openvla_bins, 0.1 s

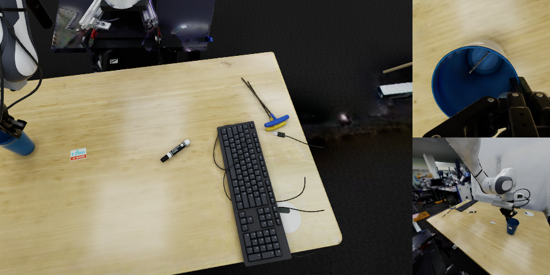R -568 -11 790, -11 44 89, 98 20 2, 5. Camera 820, 1 -45 -89

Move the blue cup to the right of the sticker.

128 128 129 128 128 128 82
